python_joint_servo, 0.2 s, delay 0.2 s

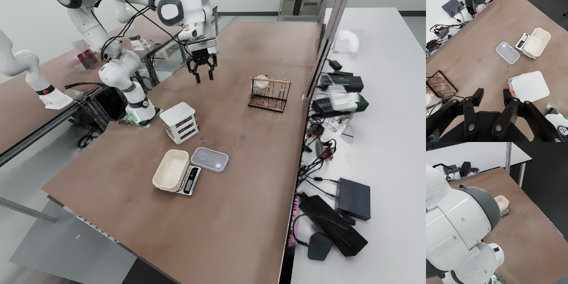R joints 1 -18 13 -134 -11 123 67, 478 73 305, 16 -20 -97, -74 -68 2, 49. Camera 880 -602 744, -34 56 -76, 91 41 -10
arm.servo_j([0.015, -0.314, 0.230, -2.345, -0.195, 2.140, 1.169])
arm.gripper.move(0.049)

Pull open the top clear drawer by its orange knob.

arm.servo_j([-0.051, -0.221, 0.427, -2.359, -0.378, 2.102, 1.754])
arm.gripper.move(0.044)
